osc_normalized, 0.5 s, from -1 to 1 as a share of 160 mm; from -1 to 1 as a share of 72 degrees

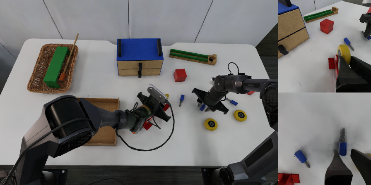R 302 -325 31, 3 -2 -100, -65 -76 0, 33. L 309 -117 80, 60 -59 -54, -70 -71 0, 17. Camera 0 10 733, 47 -4 -88, -2 -100 3

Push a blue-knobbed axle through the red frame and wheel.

[0.003, 0.000, -0.036, 0.000, 0.000, 0.000, 0.35, 0.000, 0.003, -0.089, 0.000, 0.000, 0.000, 1.00]
